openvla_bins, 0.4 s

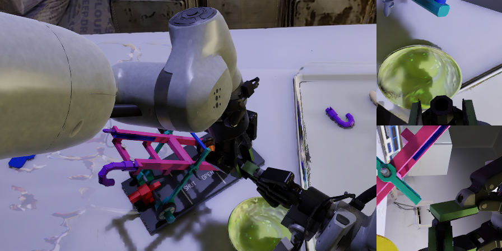R 120 89 764, -81 -49 30, 0 -52 -85, 6. L 106 77 766, 28 67 68, 60 -68 42, 39. Camera 846, -9 -62 -78

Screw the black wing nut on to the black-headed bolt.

128 128 129 127 128 128 0 130 127 128 128 129 128 15
